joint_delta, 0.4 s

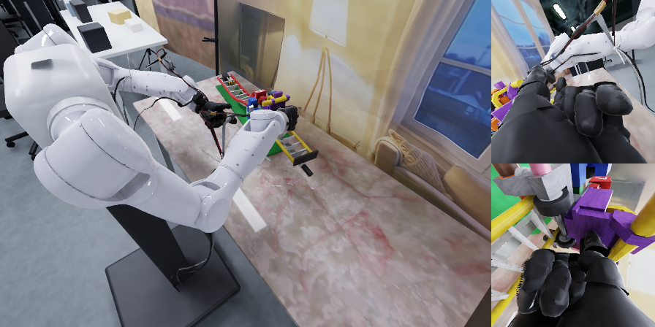R joints -65 -85 67 -80 -7 33 -1, 617 -2 232, 42 90 9, -73 28 63, 0, tips -2 -146 171, -6 -157 173, -18 -134 104, -4 -136 98, 14 -135 95. L joints 67 -37 -42 -97 -104 36 -13, 414 52 257, 59 -63 51, -14 -70 -70, 27, tips 9 135 195, 10 172 183, 1 131 108, 14 131 99, 30 132 94. Camera 39 -550 773, 39 54 -75, 81 -59 0

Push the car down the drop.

R525459484544490498476500t500500500l500500500 L500500500500500500500502t500500500i500500500
